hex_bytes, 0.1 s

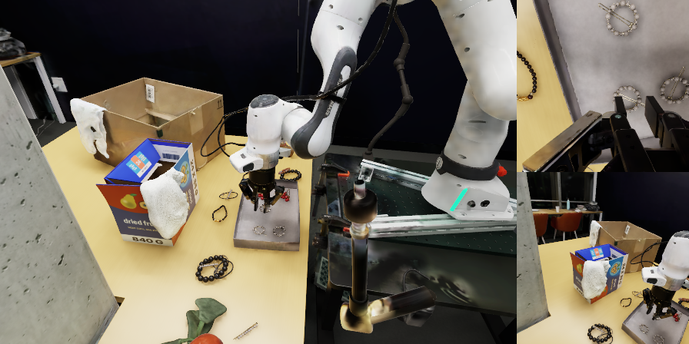R 8 598 672, -2 100 1, 95 2 -30, 26. Camera 683, 0 57 82, 100 0 0

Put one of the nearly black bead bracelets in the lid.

80E7498058018097CBB65
